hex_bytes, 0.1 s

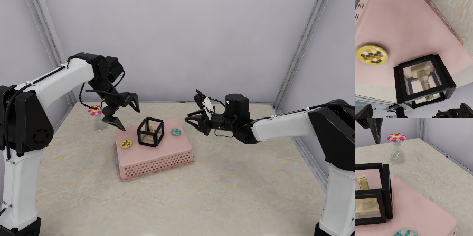R 54 474 576, -88 22 43, 44 -1 90, 25. L -168 471 561, 46 89 -1, 44 -22 87, 94. Camera 650, 1 64 77, 100 -2 0

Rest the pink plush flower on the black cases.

800800800800800800BA18917FA7DE7DE8968AC045
